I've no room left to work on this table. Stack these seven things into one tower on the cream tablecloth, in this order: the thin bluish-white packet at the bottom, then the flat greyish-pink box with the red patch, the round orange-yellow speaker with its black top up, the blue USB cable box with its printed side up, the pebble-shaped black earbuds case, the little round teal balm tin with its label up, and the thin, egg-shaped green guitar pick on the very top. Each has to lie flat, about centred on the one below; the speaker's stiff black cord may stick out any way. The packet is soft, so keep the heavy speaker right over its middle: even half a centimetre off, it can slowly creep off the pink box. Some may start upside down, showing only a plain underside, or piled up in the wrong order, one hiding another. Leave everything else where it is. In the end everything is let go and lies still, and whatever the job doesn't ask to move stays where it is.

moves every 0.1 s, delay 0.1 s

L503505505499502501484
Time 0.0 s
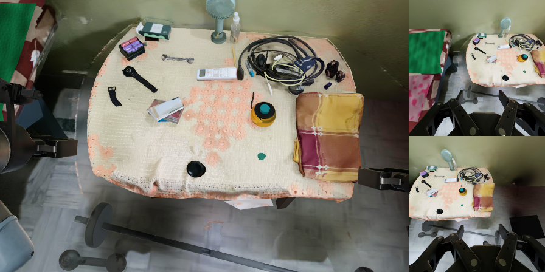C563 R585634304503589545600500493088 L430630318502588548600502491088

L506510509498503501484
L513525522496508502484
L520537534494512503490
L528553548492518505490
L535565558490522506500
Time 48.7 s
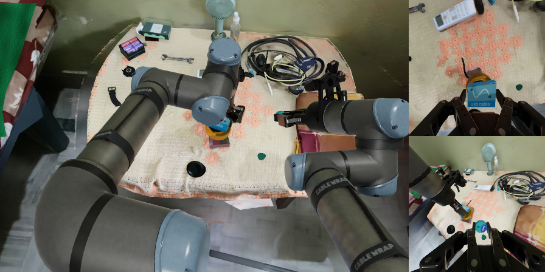C563 R554684364452575545586531541031 L514712374500600500593500464078

L500480499
L500470499
L496465494501494500500
L493465489501488500500
L486477477501474500500
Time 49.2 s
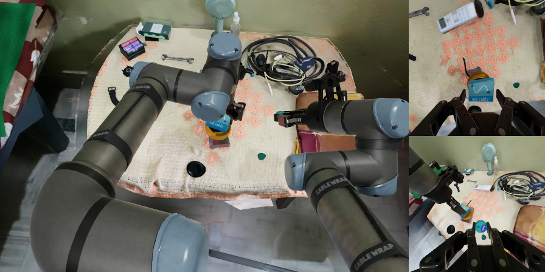C563 R554684364452575545586531541031 L514707374500600499594500465079

L480490467500463500500
L474506456500451500500
L470517449500443500500
L468525445500438500500
L466529442500435500500
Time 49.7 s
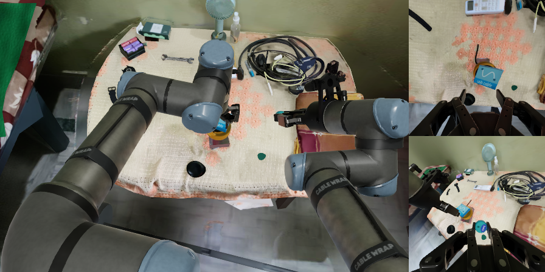C563 R554684364452575545586531541031 L508705364500600500600500505079

L467531442500436500500
L468532444501438500500
L473531452501447500500
L477530460501456500500
L484525473500470500500
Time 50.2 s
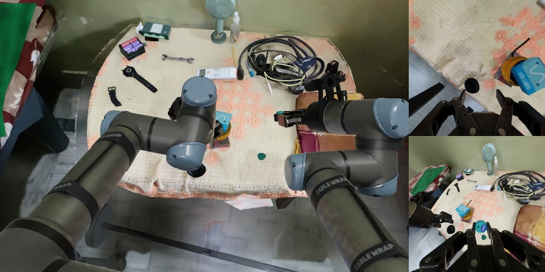C563 R554684364452575545586531541031 L499714347500600500577500564079

L490520482500481500500
L494512490500489500500
L497507495500494500500
L499503497
hold
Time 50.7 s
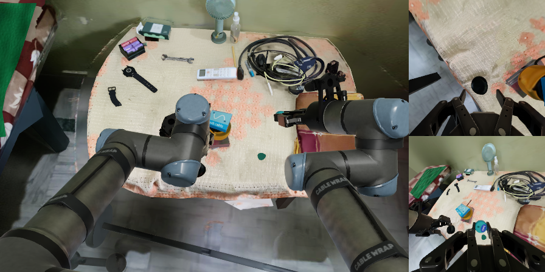C563 R554684364452575545586531541031 L496720342500600500562501578079

hold
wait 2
L500503500
L500507500
L500516500500502500500
L499525500
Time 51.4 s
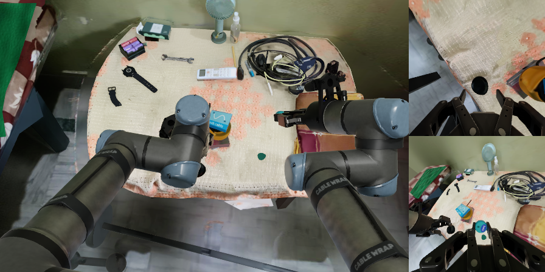C563 R554684364452575545586531541031 L496721341500600500561500579079

L499530500
L499533500500502500500
L499527500
L500521500
L500514500
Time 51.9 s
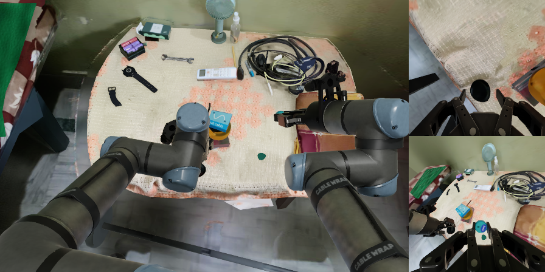C563 R554684364452575545586531541031 L496729341500600500563500578079

L500508500
L500505500
L500503500
hold
hold
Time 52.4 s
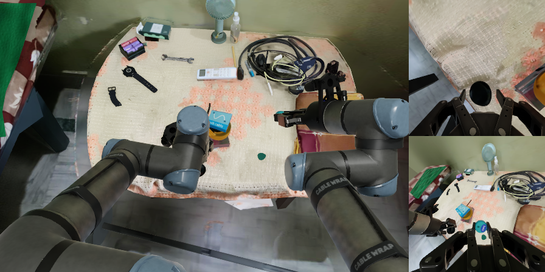C563 R554684364452575545586531541031 L496732341500600500563500578079

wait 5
L500499500500501500460
L500499500500500500460
L500498500500500500460
L500497500
L500492500500500500460
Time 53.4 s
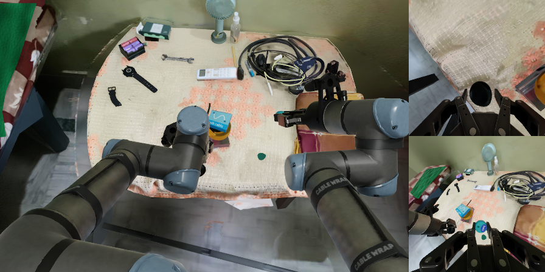C563 R554684364452575545586531541031 L496732341500600500563501577063

L500487501500500500460
L500469501501500500460
L500454501501500500460
L503438506501504500490
L506428512500508500490
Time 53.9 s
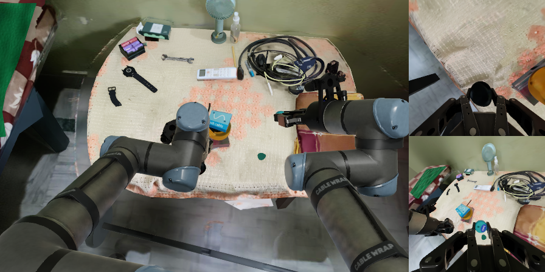C563 R554684364452575545586531541031 L496726341500600500563501577055

L515429526500519500490
L523434539500528500490
L533443554500540500490
L540452566500548499490
L543462570500551500490
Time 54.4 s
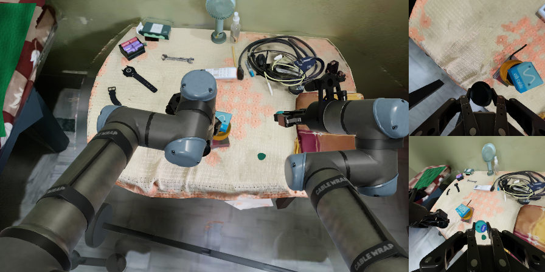C563 R554684364452575545586531541031 L499708348500600500576500566055

L544469571500552500490
L538479560500545500490
L531488549500537500490
L521496533500525500490
L513502521500516500490
